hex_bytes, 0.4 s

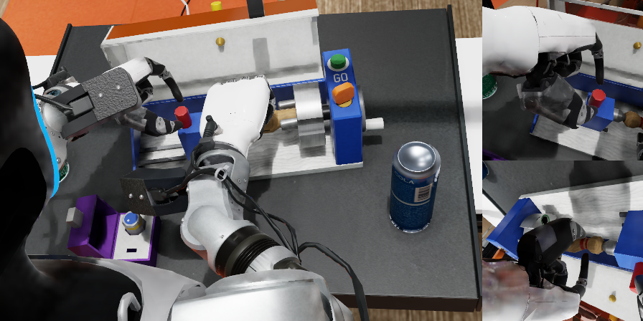R -110 674 536, 9 88 46, -5 -46 89, 28, tips 11 83 183, 0 126 183, -11 83 117, -28 85 117, -46 87 119. L -187 637 539, 59 81 8, 1 9 -100, 34, tips 6 -76 185, -4 -128 181, -16 -83 118, -33 -83 117, -51 -87 118. Camera 740, -13 81 57, 99 16 0

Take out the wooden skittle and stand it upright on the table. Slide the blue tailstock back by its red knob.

8017FB86A82080480AA308008008008008008008008008008008008008008008007FD80285E800800800A8A800800800800800800800800800800800800800800800
